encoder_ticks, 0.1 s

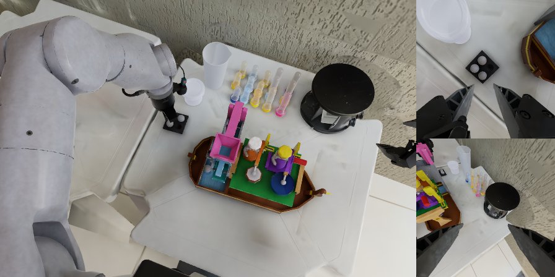R joints 40 -28 -69 -89 72 7 32, 498 -303 288, 45 42 -79, 81 -56 16, 82. L joints -8 -69 76 -66 -107 28 -24, 454 282 82, -1 0 -100, -68 -73 0, 36. Camera 100 12 897, 37 13 -92, 34 -94 0
2503,1724,1264,1040,2869,2129,2415,82,1956,1266,2908,1299,832,2372,1777,36

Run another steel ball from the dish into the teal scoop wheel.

2503,1724,1264,1040,2869,2129,2415,82,1971,1264,2905,1317,832,2369,1770,36
